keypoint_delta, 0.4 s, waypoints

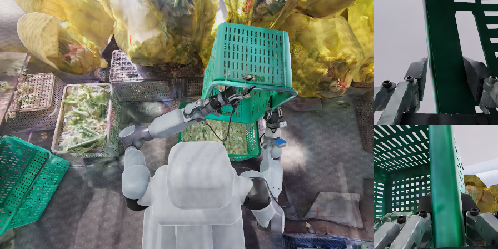R 413 857 462, -14 -68 72, 97 5 23, 20. L 248 669 423, 70 -70 11, -5 11 99, 40. Camera 1497, -1 94 35, 100 1 0

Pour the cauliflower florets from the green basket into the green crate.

R509505500520474474480472466 L520491439509496428505512508
